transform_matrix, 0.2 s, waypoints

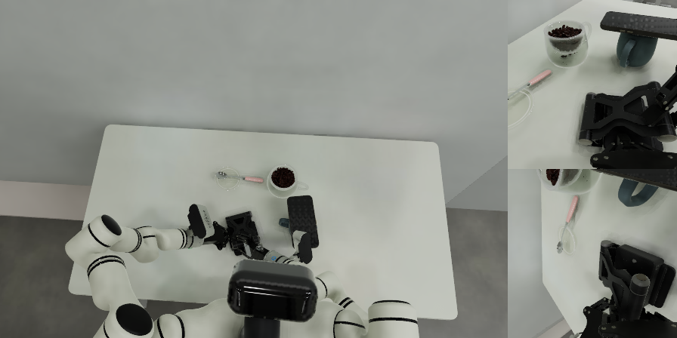R 283 53 68, 50 65 -57, -63 -18 -76, 34. L 318 84 32, 24 -63 -74, -93 -36 0, 0. Camera -32 2 1367, 40 0 -92, -2 -100 -1
right matrix: 0.597 -0.626 0.502 0.283 -0.737 -0.181 0.651 0.053 -0.317 -0.759 -0.569 0.068; gripper: 0.034
left matrix: 0.266 -0.933 0.241 0.318 -0.687 -0.359 -0.632 0.084 0.676 0.002 -0.737 0.032; gripper: 0.000

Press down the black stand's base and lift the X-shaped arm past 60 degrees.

right matrix: 0.587 -0.639 0.497 0.301 -0.741 -0.176 0.648 0.058 -0.326 -0.749 -0.577 0.096; gripper: 0.033
left matrix: 0.272 -0.933 0.237 0.315 -0.705 -0.360 -0.611 0.092 0.655 -0.001 -0.756 0.024
